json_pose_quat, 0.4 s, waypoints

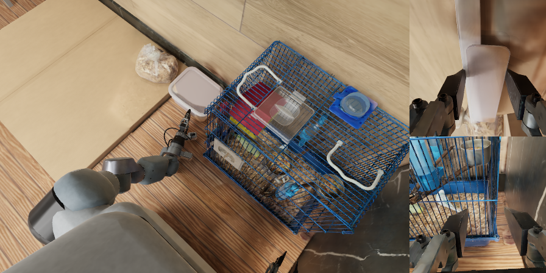R 249 -252 359, 91 0 -42, 0 -100 0, 40. L 508 432 88, 92 40 0, -2 6 -100, 40. Camera 133 -1 1197, 27 24 -93, 66 -75 0
{"right": {"position": [0.249, -0.252, 0.359], "rotation": [0.001, 0.843, -0.002, 0.538], "gripper": 0.040}, "left": {"position": [0.508, 0.432, 0.088], "rotation": [0.604, -0.579, 0.405, -0.369], "gripper": 0.040}}

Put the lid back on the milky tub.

{"right": {"position": [0.249, -0.251, 0.359], "rotation": [0.000, 0.846, 0.002, 0.534]}, "left": {"position": [0.508, 0.437, 0.082], "rotation": [0.577, -0.604, 0.408, -0.369], "gripper": 0.000}}
